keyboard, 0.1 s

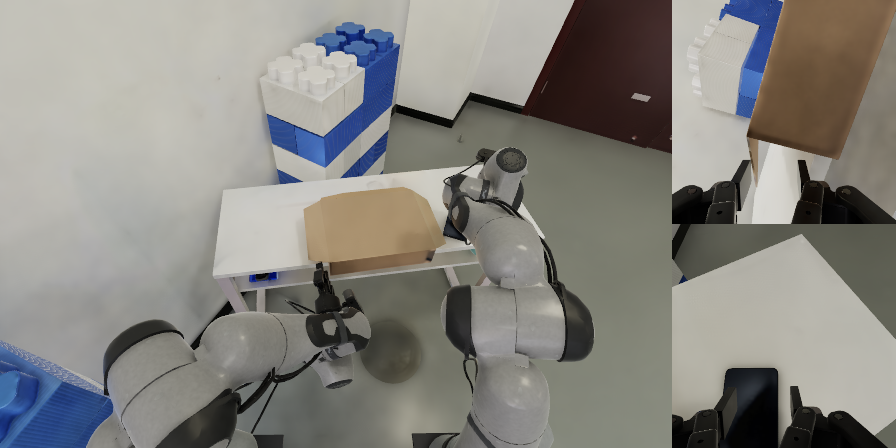R 480 810 783, 20 85 49, 92 0 -38, 49. L -55 900 543, -15 12 98, 30 95 -7, 43. Camera 1706, -1 78 63, 100 1 0

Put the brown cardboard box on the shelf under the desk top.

L> d11 f2 s6 z41
